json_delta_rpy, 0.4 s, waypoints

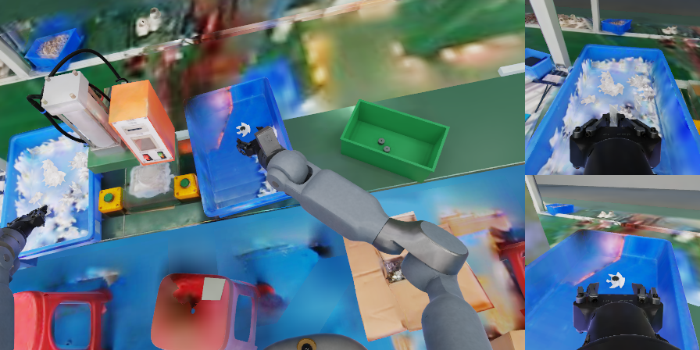R 746 40 65, 77 32 -55, 38 -93 0, 66. L 619 675 82, 73 12 -67, 16 -99 0, 13. Camera 152 -35 972, 44 5 -90, -15 -98 -13

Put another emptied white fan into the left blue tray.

{"right": {"position": {"x": 0.9, "y": -2.8, "z": 0.8}, "rotation": {"roll": -0.4, "pitch": -0.4, "yaw": -0.2}}, "left": {"grip": 0.00}}
